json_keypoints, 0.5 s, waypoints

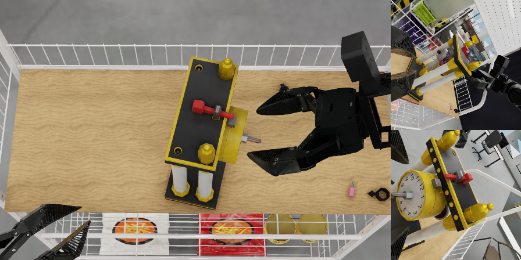R 554 -41 170, 0 90 -44, 89 -20 -42, 90. L 423 194 186, 62 -76 -20, -75 -50 -43, 20. Camera 238 30 1025, 35 0 -94, 1 -100 0
{"right": {"points": [553.7, -148.3, 222.5, 505.0, -29.3, 192.7, 602.5, -51.7, 147.0]}, "left": {"points": [347.8, 284.6, 210.0, 407.5, 183.6, 177.6, 437.7, 203.9, 195.1]}}

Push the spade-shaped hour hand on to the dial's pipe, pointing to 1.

{"right": {"points": [555.0, -160.6, 229.7, 506.1, -41.8, 200.0, 603.0, -63.6, 154.3]}, "left": {"points": [348.0, 284.6, 210.2, 407.4, 183.4, 177.7, 438.0, 203.9, 195.3]}}
